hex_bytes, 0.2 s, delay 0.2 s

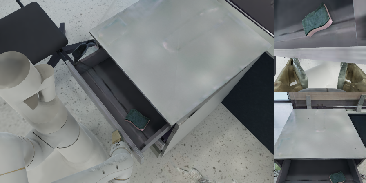R -66 1117 267, -1 80 60, 52 52 -68, 93. Camera 947, 0 91 42, 100 0 0

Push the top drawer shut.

9C97FC8E07958C37D5759
